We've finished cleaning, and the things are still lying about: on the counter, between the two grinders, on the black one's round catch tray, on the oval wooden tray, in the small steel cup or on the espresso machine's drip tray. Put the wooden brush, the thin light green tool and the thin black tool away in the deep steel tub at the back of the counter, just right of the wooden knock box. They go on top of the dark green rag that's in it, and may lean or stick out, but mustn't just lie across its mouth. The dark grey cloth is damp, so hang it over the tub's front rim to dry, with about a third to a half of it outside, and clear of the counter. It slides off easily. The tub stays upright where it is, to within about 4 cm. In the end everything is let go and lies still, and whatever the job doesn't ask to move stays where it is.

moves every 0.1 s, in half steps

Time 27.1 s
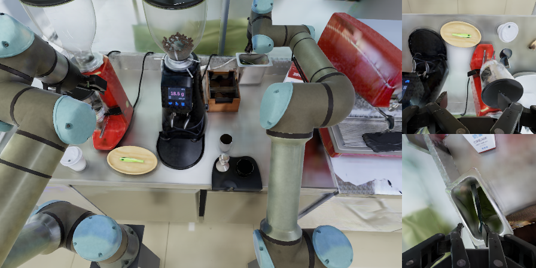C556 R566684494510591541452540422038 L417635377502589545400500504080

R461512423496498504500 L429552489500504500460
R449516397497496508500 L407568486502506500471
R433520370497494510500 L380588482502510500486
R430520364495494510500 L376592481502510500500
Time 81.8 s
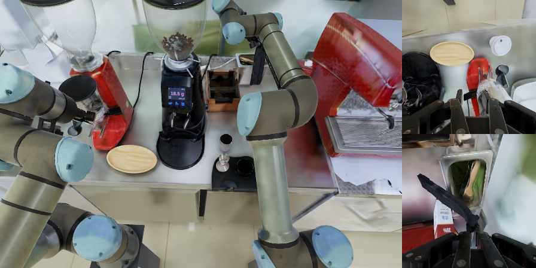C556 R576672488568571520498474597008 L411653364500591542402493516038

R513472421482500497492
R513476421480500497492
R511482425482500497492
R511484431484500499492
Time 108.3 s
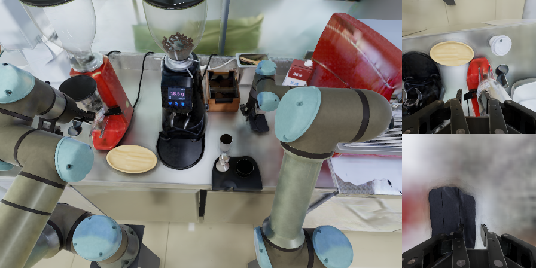C556 R567733426500600500400500495034 L411653364500591542402493516038

R500484500
R500472500
R504444498500512500500
R506430496500522500500
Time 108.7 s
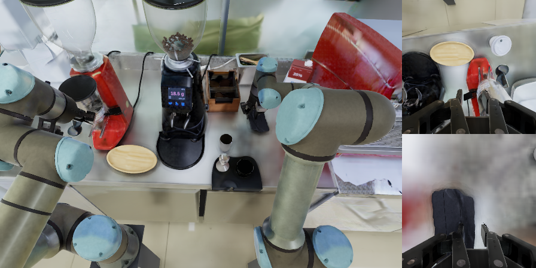C556 R567727425500600499400500499034 L411653364500591542402493516038

R515432487500554500500
R521448479502576500500
R528462470502600500500
R528468466500606500500
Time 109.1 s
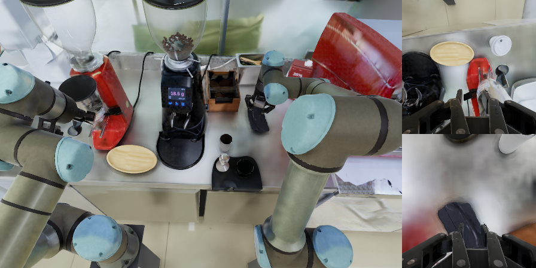C556 R570718421500600500411500546034 L411653364500591542402493516038

R530470466500610500500
R530470466500610500500
R528470466500608500500
R528472468500606500500
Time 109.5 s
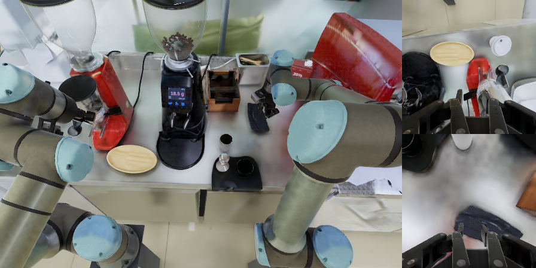C556 R575713415500600500461500592034 L411653364500591542402493516038

R522478474500582500500
R517484481500560500500
R509490489500528500500
R504494496500512500500
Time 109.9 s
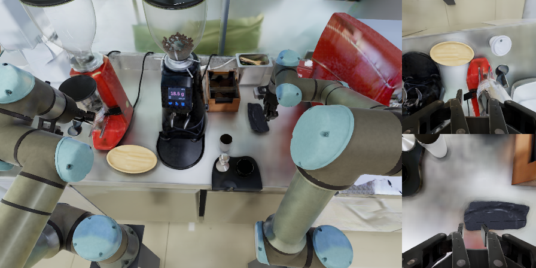C556 R578711411500600500494500600034 L411653364500591542402493516038

hold
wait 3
R502518496
R501538490500498500500
R501578480500494500500
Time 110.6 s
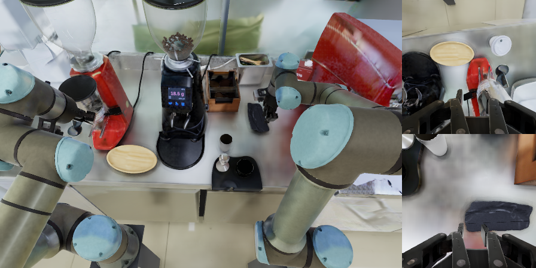C556 R578715410500600500493500600034 L411653364500591542402493516038

R502602474500490500500
R503598480500492500500
R501574488
R500546498
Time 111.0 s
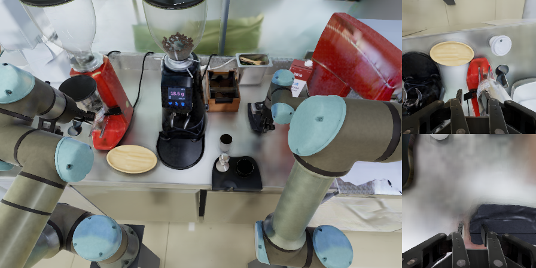C556 R578730408500600500489500599034 L411653364500591542402493516038

R500534496
R500518498
R500508498
hold
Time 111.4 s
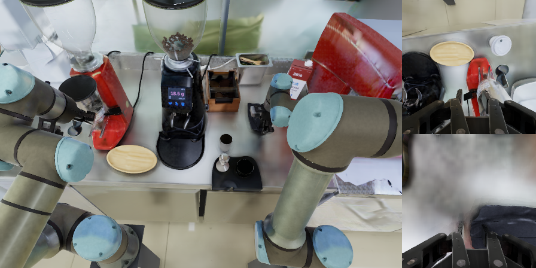C556 R578733407500600500489500599034 L411653364500591542402493516038

hold
R500502500500500500466
R500502500500500500466
R500502500500500500467
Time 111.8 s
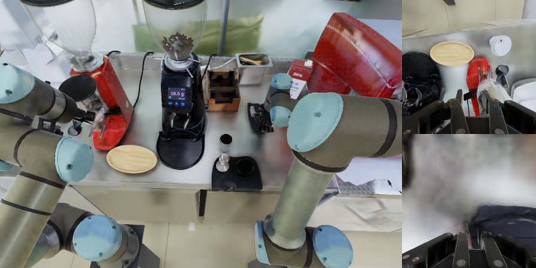C556 R578733407500600500489500599013 L411653364500591542402493516038

R500502498500500500483
R500500498500500500491
R500500498500500500491
R500498500500500500491
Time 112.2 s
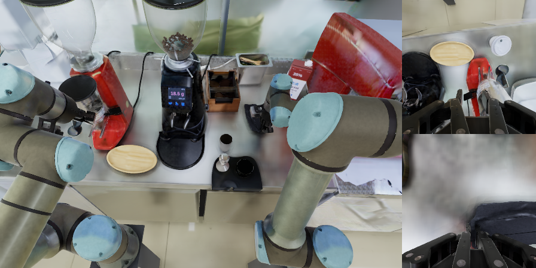C556 R578734407500600500489500599009 L411653364500591542402493516038

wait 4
R500490502
R500480504
R501458508
R499444510
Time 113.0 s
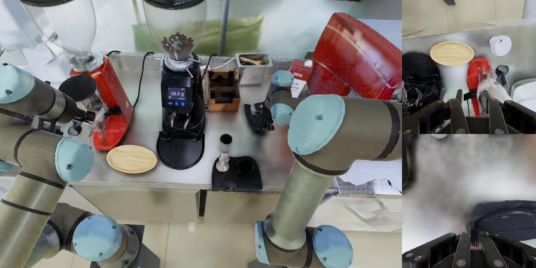C556 R578729408500600500489500599009 L411653364500591542402493516038

R497426516
R497418520
R496420522
R498430522
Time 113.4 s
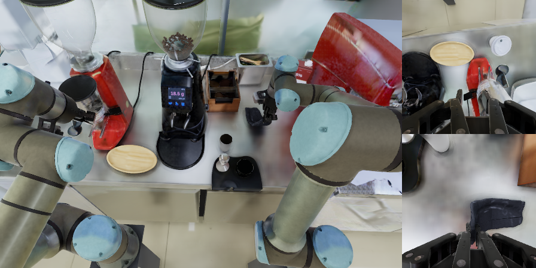C556 R578715411500600500489500599009 L411653364500591542402493516038

R495450516
R497462514
R496482506
R498492504
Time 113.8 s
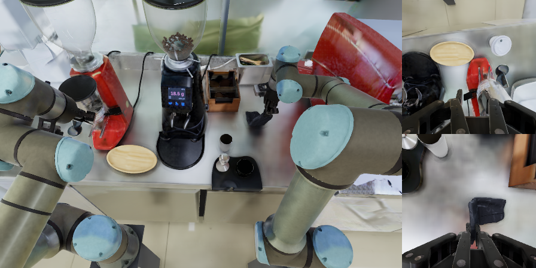C556 R578709414500600500489500599009 L411653364500591542402493516038

R498500498
hold
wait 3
R501494510502500500491
R499486520506500502491
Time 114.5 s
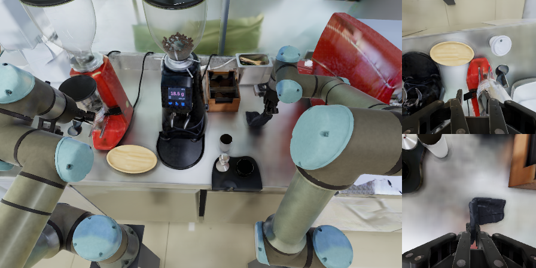C556 R578708414500600501489499599009 L411653364500591542402493516038

R499472538512502501491
R497466548516502503491
R499452568522504502491
R497444578526502502491
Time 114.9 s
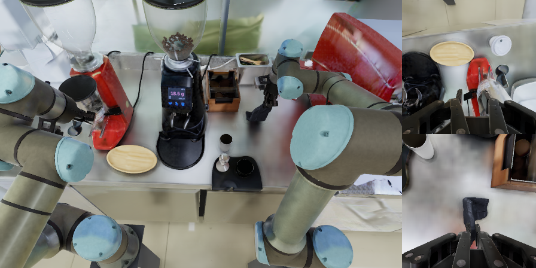C556 R577701424499599512491488599009 L411653364500591542402493516038

R498434592532504502491
R497434598536504503491
R495434605540504503491
R495436605542502503491
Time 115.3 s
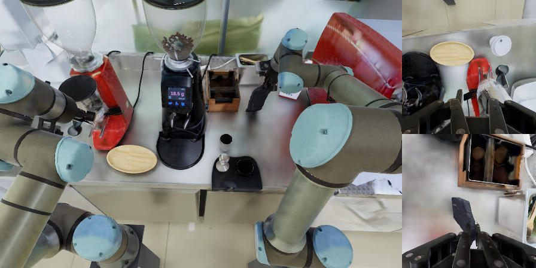C556 R576689442498594535493465593009 L411653364500591542402493516038

R495436605546502503491
R495438605550504505491
R497444596548504503491
R496452586542504503491
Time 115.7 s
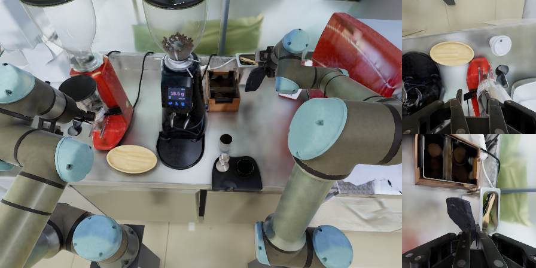C556 R576678460497579562496438579009 L411653364500591542402493516038

R495460573534502502491
R496466562530502502491
R497476544522502500491
R498482534516502501491
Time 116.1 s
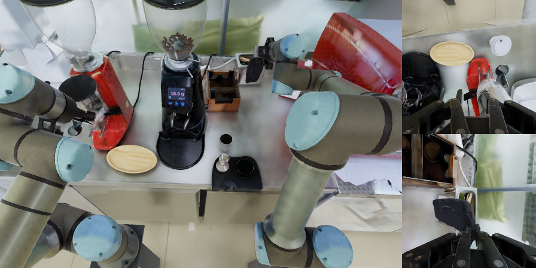C556 R575672470497566575498425566009 L411653364500591542402493516038

R499492518508502501491
R501498508
hold
hold
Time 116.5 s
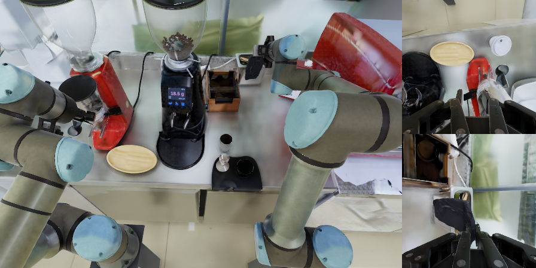C556 R575671472498564577499423564009 L411653364500591542402493516038

hold
hold
hold
hold
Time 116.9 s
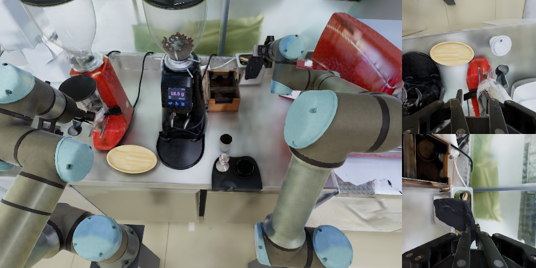C556 R575671472498564577499423564009 L411653364500591542402493516038

hold
hold
hold
hold
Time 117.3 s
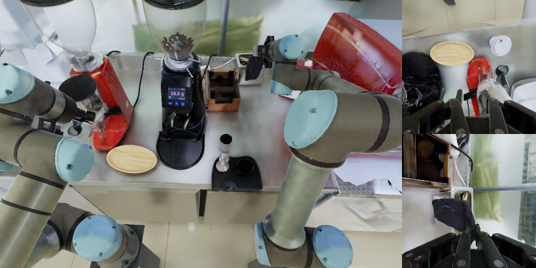C556 R575671472498564576499423564009 L411653364500591542402493516038

hold
hold
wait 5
R501500508496502496491
R499500516491506493491
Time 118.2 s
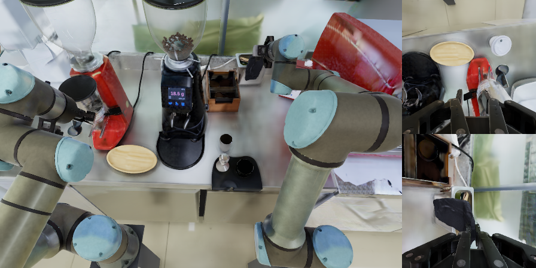C556 R575671472499566575498425566009 L411653364500591542402493516038

R498498530485510489491
R499498536483512487491
R499498544479512487491
R499498546479510487491
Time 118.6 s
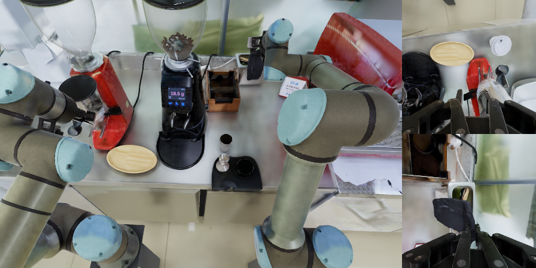C556 R575671479510574567498433574009 L411653364500591542402493516038

R499500550477508492491
R498502552477504494491
R498508552478502498491
R498514552478500498491
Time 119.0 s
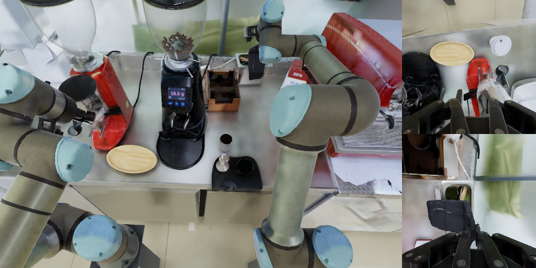C556 R574673488514582555497445583009 L411653364500591542402493516038

R499522550480500499491
R499526548480500499491
R499534542484500499491
R499538536486500499491
